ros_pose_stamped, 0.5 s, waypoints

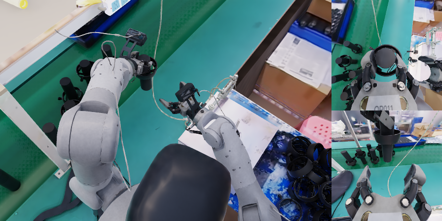R 426 303 287, 13 99 -3, 99 -13 0, 97. L 438 434 362, 80 17 -57, 21 -98 0, 52. Camera -63 -61 1164, 41 32 -86, 62 -79 0
right_pose: {position: {x: 0.4258, y: 0.3026, z: 0.2873}, orientation: {x: -0.538, y: -0.473, z: -0.523, w: 0.461}}
right_gripper: {position: 0.0970}
left_pose: {position: {x: 0.4380, y: 0.4338, z: 0.3616}, orientation: {x: -0.882, y: -0.093, z: -0.460, w: 0.049}}
left_gripper: {position: 0.0525}

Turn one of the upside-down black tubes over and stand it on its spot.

right_pose: {position: {x: 0.4318, y: 0.3771, z: 0.2687}, orientation: {x: -0.502, y: -0.498, z: -0.505, w: 0.495}}
right_gripper: {position: 0.0838}
left_pose: {position: {x: 0.4378, y: 0.4341, z: 0.3619}, orientation: {x: -0.881, y: -0.093, z: -0.460, w: 0.049}}
left_gripper: {position: 0.0116}
